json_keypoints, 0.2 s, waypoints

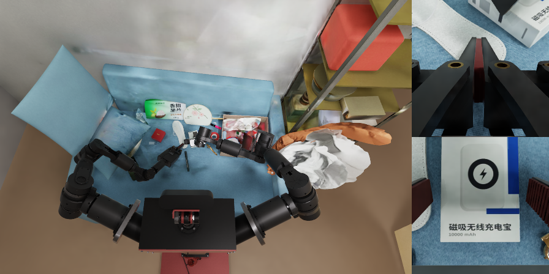R 553 7 41, 52 10 -85, 22 -98 2, 86. L 510 94 24, 74 -43 -52, -50 -86 0, 0. Camera -178 -43 1491, 46 -1 -89, 0 -100 2
{"right": {"points": [491.3, -4.8, 143.0, 541.9, 58.7, 40.0, 564.8, -44.4, 41.9]}, "left": {"points": [421.0, 145.8, 86.1, 504.8, 85.8, 23.9, 514.8, 103.1, 23.9]}}

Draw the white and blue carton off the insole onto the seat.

{"right": {"points": [492.7, -3.7, 132.9, 545.2, 59.4, 30.8, 567.9, -43.4, 33.2]}, "left": {"points": [419.9, 147.6, 84.8, 503.3, 87.6, 22.0, 513.3, 104.9, 21.9]}}
